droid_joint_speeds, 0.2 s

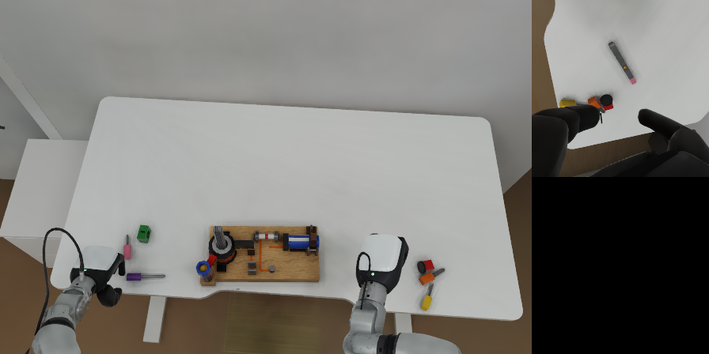R joints -40 -80 89 -51 -26 90 1, 311 -292 171, 31 -40 -87, 95 8 30, 37, tips -10 85 193, -12 139 196, -17 98 120, -37 101 116, -58 103 121. L joints -81 88 -140 22 -16 -19 10, 292 330 49, 0 -8 -100, 100 -8 0, 31, tips -6 81 198, -5 127 203, 5 92 124, 26 97 121, 46 101 126. Camera -3 -30 1193, 45 0 -89, 0 -100 0

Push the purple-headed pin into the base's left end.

[0.00, 0.00, 0.00, 0.00, 0.00, 0.00, 0.00, 0.58, 0.000, 0.000, 0.000, 0.000, 0.000, 0.000, 0.000, 0.000, 0.000, 0.000, 0.000, 0.000, 0.000, 0.000, 0.000, 0.19, -0.09, 0.04, 0.18, -0.05, -0.13, 0.12, 0.62, 0.000, 0.000, 0.000, 0.000, 0.000, 0.000, 0.000, 0.000, 0.000, 0.000, 0.000, 0.000, 0.000, 0.000, 0.000]
